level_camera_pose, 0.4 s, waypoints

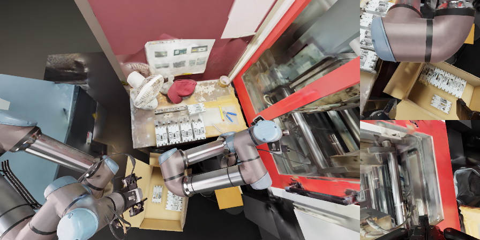R 556 619 149, 72 69 13, -69 72 3, 0. L -118 682 -106, 34 93 13, 35 0 -94, 88. Camera 974, 8 94 33, 100 -8 0
R639655287572569513431572503000 L471671223534593513535500406088

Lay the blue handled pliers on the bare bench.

R647665308547585524416551483000
